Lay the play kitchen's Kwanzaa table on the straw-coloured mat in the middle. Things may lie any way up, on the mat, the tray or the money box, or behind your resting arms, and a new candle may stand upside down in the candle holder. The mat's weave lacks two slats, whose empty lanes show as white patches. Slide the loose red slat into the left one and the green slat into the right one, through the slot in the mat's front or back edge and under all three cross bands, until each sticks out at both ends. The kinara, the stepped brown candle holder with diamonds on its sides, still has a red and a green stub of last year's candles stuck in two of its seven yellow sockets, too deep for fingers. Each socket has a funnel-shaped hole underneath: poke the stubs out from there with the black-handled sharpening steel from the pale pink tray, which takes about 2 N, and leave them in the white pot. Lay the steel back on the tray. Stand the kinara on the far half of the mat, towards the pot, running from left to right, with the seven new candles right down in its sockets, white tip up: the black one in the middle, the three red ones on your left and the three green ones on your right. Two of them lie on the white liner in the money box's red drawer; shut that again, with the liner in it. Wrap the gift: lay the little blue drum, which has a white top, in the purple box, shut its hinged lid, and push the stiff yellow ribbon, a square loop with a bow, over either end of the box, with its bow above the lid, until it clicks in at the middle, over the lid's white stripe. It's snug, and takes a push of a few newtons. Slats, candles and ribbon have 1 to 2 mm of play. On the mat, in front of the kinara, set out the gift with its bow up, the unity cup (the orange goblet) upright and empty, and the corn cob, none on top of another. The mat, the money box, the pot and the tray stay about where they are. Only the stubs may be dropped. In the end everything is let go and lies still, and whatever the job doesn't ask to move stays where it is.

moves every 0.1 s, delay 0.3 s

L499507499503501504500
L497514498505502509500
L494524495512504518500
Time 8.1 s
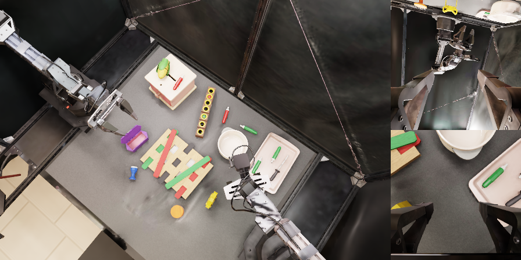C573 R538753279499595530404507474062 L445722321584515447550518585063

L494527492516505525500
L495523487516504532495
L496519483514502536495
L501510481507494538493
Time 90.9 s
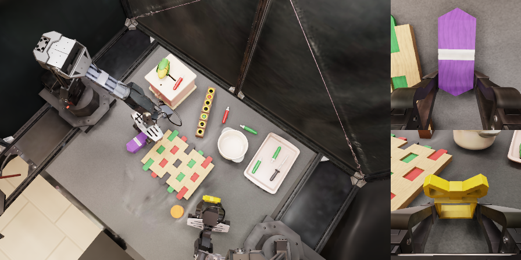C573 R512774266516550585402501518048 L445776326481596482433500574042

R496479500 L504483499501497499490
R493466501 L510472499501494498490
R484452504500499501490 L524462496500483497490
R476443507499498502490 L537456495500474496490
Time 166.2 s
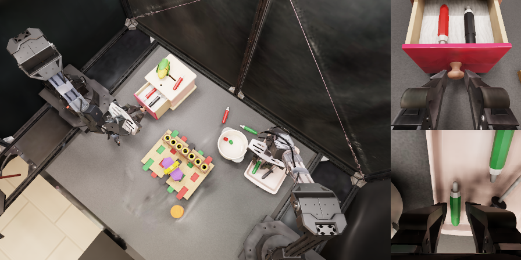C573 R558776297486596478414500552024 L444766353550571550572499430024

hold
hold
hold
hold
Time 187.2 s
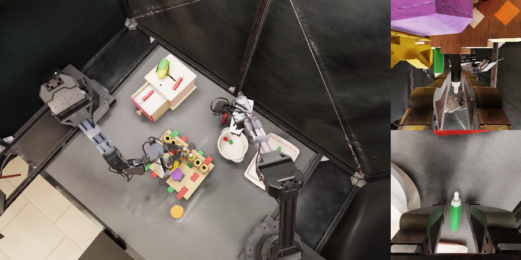C573 R549777337523597490458501409023 L488753309590526534464502593013

L500503502
L500503501
L500503501
L500503501
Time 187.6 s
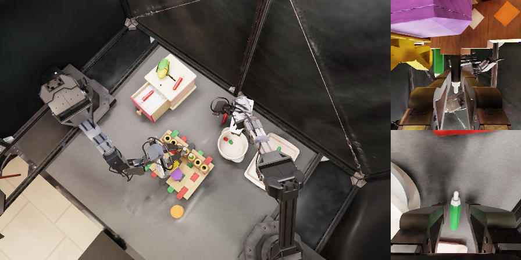C573 R549777337523597490458501409023 L488754309591525534464501593013

L499503502
L500502501
L500503501
L500502501
L499502501
L500500500
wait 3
R500501500500500500476 L500500500500500500517
R500500500500500500476 L500500500500500500517
R500500500500500500487 L500500500500500500514
R500500500500500500487 L500497500
R500500500500500500487 L501497500
L500498500
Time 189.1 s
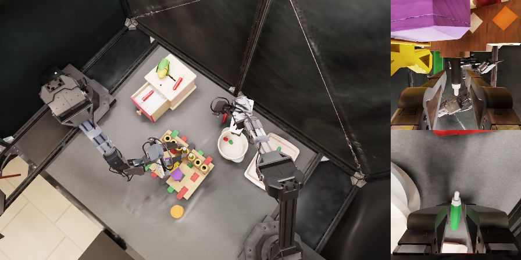C573 R549777337523597490458501409013 L488755309590526534464501593028

L500498500
R500496500 L499495499
R500493500 L497493499
R499480501 L491484497
R497468502499499501490 L486475495
R489454496495495506490 L483467502499497501500
R482447488491493511490 L482463513499494504500
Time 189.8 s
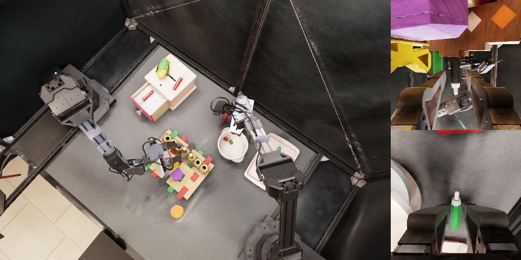C573 R549775337523597490458500409013 L488754310590526535464500593029

R469452475486487520490 L484466536497489508500
R459460464482482527490 L484471553496485512500
R453471458481478533490 L480482566494483516500
R450478456481477537490 L477489571492482518500
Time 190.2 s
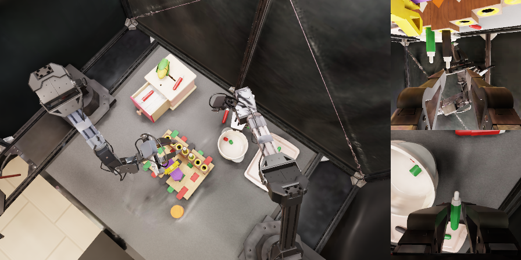C573 R545760334516597484465490407013 L483743312588529539460498592029

R451483456483479540490 L468498567489483520500
R451485456484480541490 L462503564487484521500
R453485459487483543490 L453511556483486521500
R454484462489485545490 L448517550480488520500
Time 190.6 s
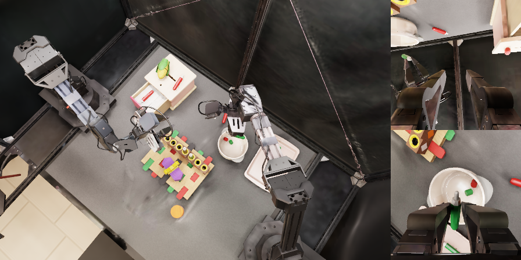C573 R527749318482590461508461408013 L474736338568550553442493581029

R457483467492489547490 L447525537478490517500
R460483471494492547490 L449530526478492515500
R464491478496497545490 L462529514483495511500
R468498483497501543490 L474524506487497507500
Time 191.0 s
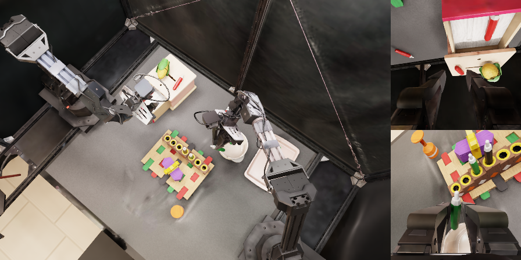C573 R513744307454570446544465417013 L459739355548572550433494574029

R477515489497504532490 L488515501493498503500
R485529493496505522490 L496508499497500501500
R492530496496504511490 L500504498
R497526497495503504490 L501503498
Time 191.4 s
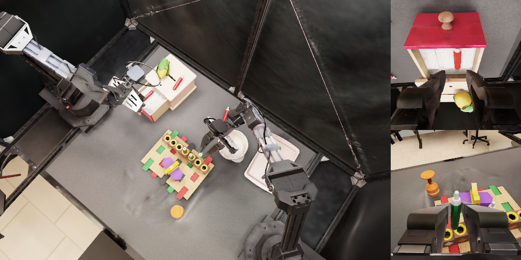C573 R501740300428538441562495421013 L446747361536586537428500570029

R499517497495502501490 L501503498
R500512497495501500490 L501503498
R500509497495501500490 L501503499
R500508497495501500490 L501502499
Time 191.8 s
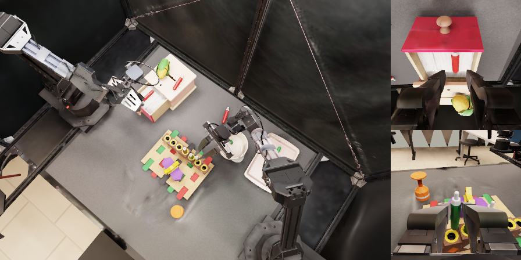C573 R498747299422528444559504420013 L445747361536586536428501569029

R500508497496501500490
R500508497496500500490
R501506498497500500490
R500503498
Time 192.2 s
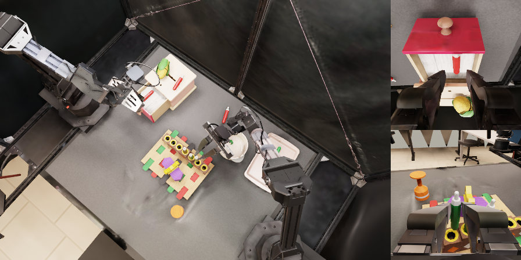C573 R498747299422527444559504419013 L446748361536586536428501570029

hold
hold
hold
hold
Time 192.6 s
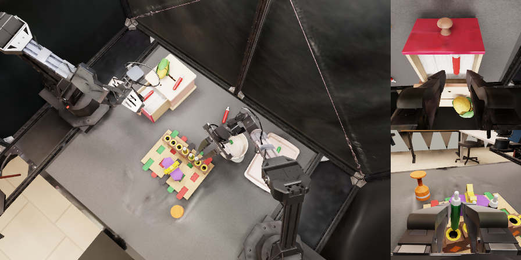C573 R498749299422526444559502419013 L446748361535586536428500570029

hold
R501501500 L502503501
R501502500 L503506502
R502504500 L505513505
R502505500 L506519508
R503505500 L505521508
R502504500 L504520509
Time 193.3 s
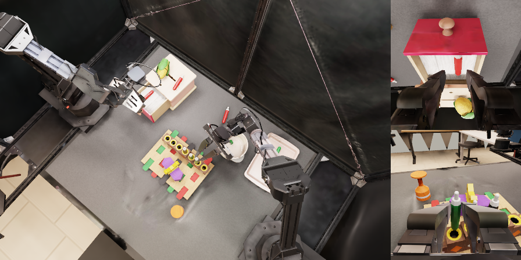C573 R498750299422525443559501419013 L447749361536586535429501570029

R502502500 L503515507
L502510505
L500505503
L499503502
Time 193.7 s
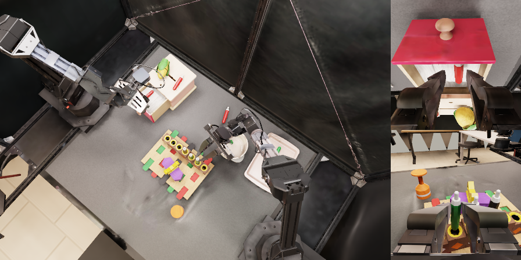C573 R499751299421525443559501419013 L449756363536586535429500570029

L498502502
L498501502
L497501502
L497501502
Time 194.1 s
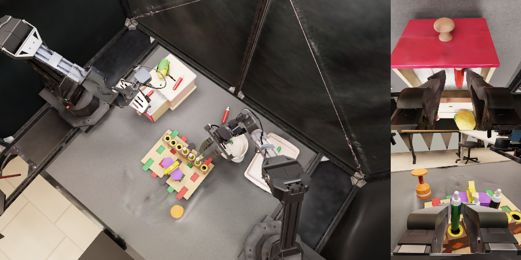C573 R499751299422525443559501419013 L450757363536586535429500571029

L498501502
L498501501
hold
hold
R499502500
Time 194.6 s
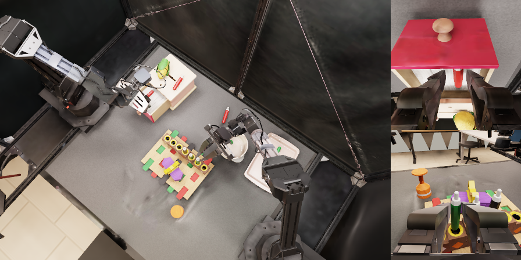C573 R499751298422525443559501419013 L449758364536586536429501570029

R499503500
R499505500
R500507500
R499507500
R500507500
R500507500
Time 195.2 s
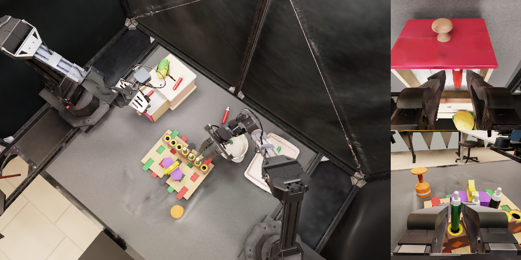C573 R499752299422525443559502419013 L449758364536586536429501570029

R500507500
R500507500
R500507500
R500507500
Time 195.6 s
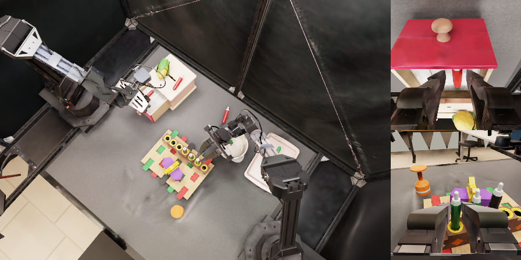C573 R499754299422525443559502419013 L449758364536586536429500570029

R500507500
R500505501
R500503501
R500502500
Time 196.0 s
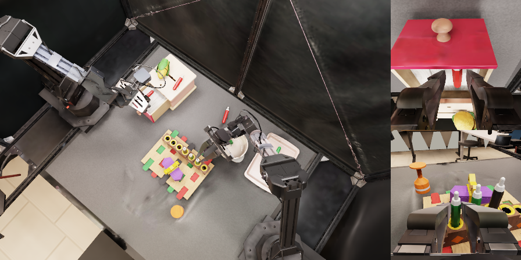C573 R499756298422525443559502419013 L449758364536586536429500570029

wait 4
R500501501500500500517 L500500500500500501470
R500501500499500500517 L500500501500500501470
R499501500500500500514 L501500499500501500483
L501500499500501500487
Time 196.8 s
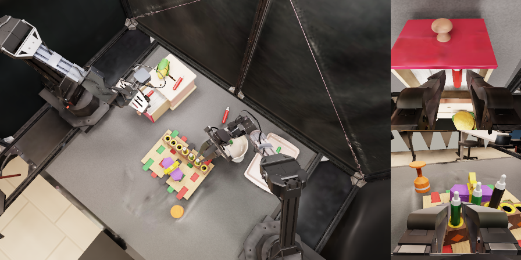C573 R499757298422525443559501419014 L449758364535586536428500570023

R500498501 L501500499500500500487
L501500499500500500487
hold
R501496502 L502497500
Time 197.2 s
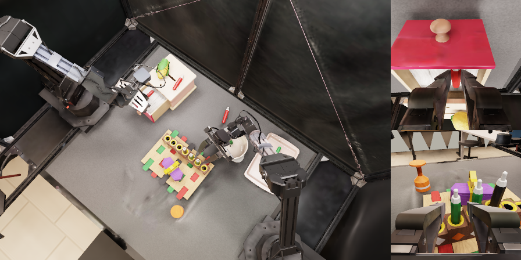C573 R499758298422525443559501419028 L449758364535586536428500570013

R503493503 L503494501
R508484506 L504483501
R513476509 L505472503
R521467512505501496500 L509462501502504499490
R527462512509501492500 L512457498504509499490
R538472509518501483500 L517461495510520502490
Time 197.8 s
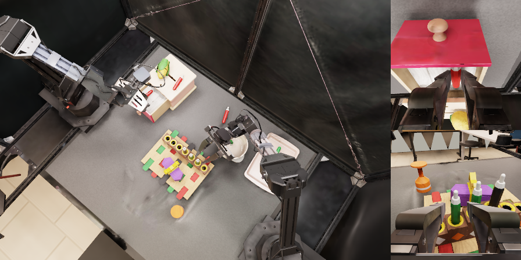C573 R501756299422525443559501420028 L448756365533587536428498570013

R547484506524501476500 L522466493515528504490
R560501505529501471500 L526474489520535506490
R567513505530501468500 L528479487522538507490
R573519506530499468500 L529482485524540507490
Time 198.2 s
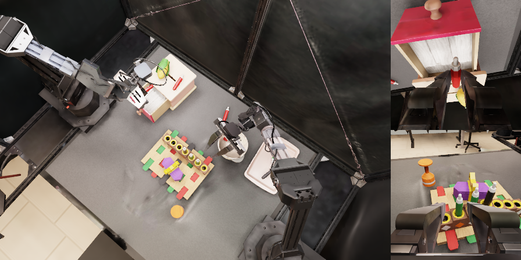C573 R511746303426543448559505420028 L450745365535585538440490579013

R576519507529497469500 L529483484524540507490
R578517507527495470500 L529485482525539507490
R578515507525494471500 L529485480525539506490
R579514507525491470500 L528486477525538506490
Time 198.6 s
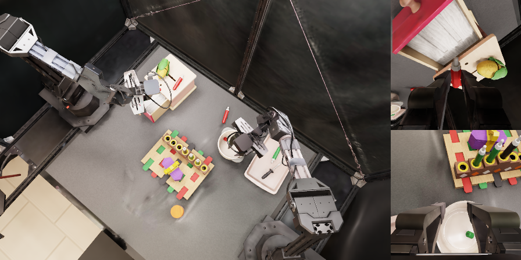C573 R534750306450582471563511423028 L457740362544579542485461591013

R580513507524489470500 L527486476526538506490
R572517505522486471500 L527487474527537506490
R565521504519486474500 L526488472527537506490
R544521501513488481500 L525489470527536506490
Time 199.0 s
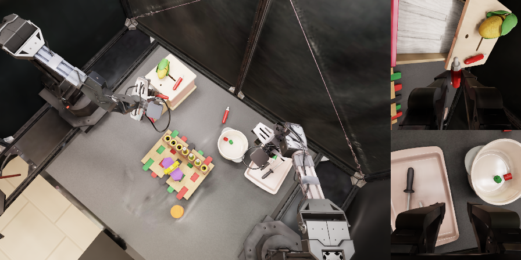C573 R561754309484599498573511433028 L465739357555572542531435569013

R528521498508491488500 L524489469528536506490
R513514498504495494500 L522490467528536505490
R506508498501498497500 L521491464529536505490
R503505497 L519493464529535504490
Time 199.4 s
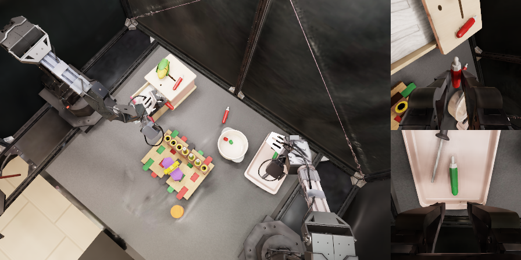C573 R580760311510598519584502446028 L472738349565565539562425522013

R502505496 L518493462529534504490
R501505496 L516494461530534503490
R501505496 L515496460531534503490
R501504497 L513498458531534502490
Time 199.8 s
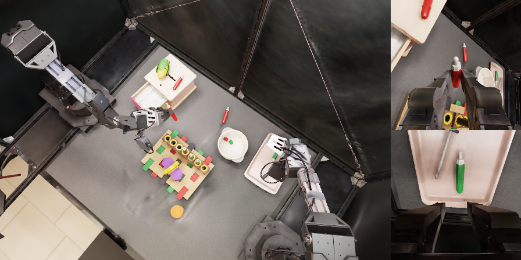C573 R582761311513597523586501449028 L477739340574559532567435465013

R500503499 L511500458531534502490
R501502499 L508504457530533501490
L507508458529531500490
L504515465522524499490
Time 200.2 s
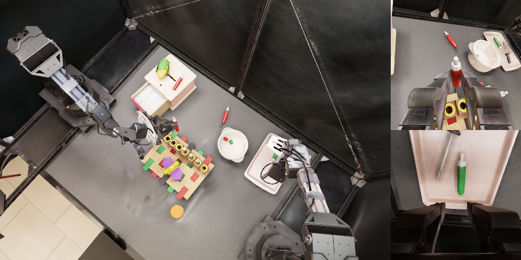C573 R582762310513597522586500449028 L481742327582553520542468415013

L502520473516518499490
L501516483508511499490
L500513490503506499490
L500504495501503499490
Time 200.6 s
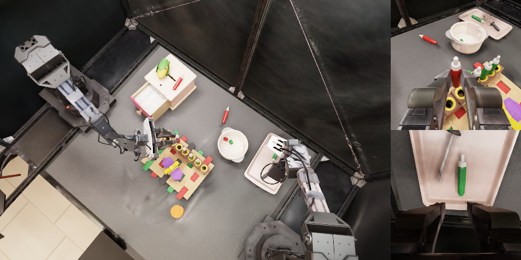C573 R582762310513597522586500449028 L482749316586550510514496401013

L500499496
L499496497
L499496497
L499496497
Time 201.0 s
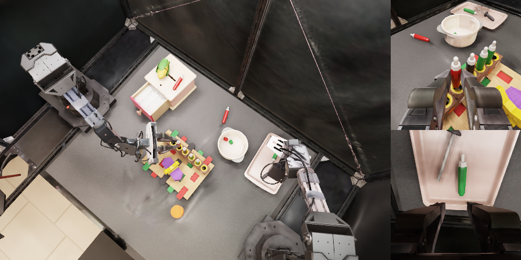C573 R582762310513597522586500449028 L482753315586551508510500401013

L500496496
L500496497
L500496497
L500496499
L500496499
L500498499
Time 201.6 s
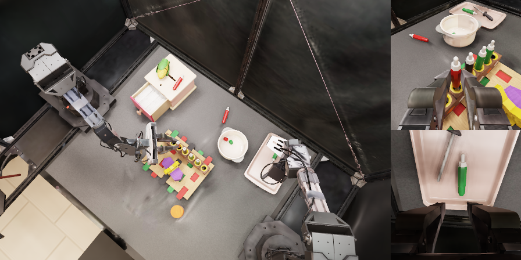C573 R582762310513597522586500449028 L482753314586550508509500400013

hold
hold
hold
R498501499
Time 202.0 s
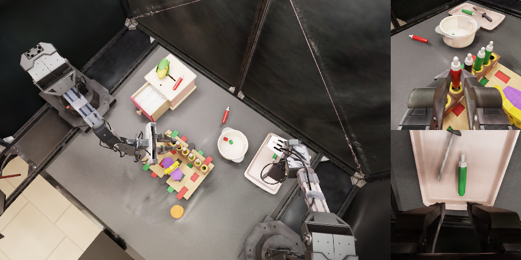C573 R582762310513597522586500449028 L482752314586550508509500400013

R497502498
R496503498 L501500501
R495503498 L500501501
R494504498
R493504498 L500501500
R493504497500498500500 L500502500
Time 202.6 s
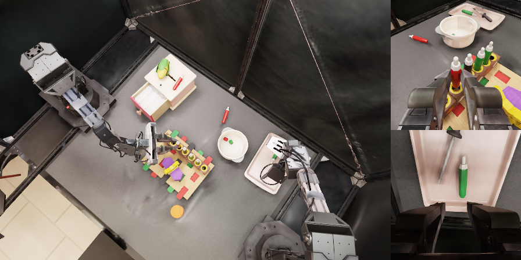C573 R582763310514597521585500448028 L482752314586550508509500400013

R493504498 L500502500
R494503498 L500503500
R495503499 L500503500
R494503499 L500504501
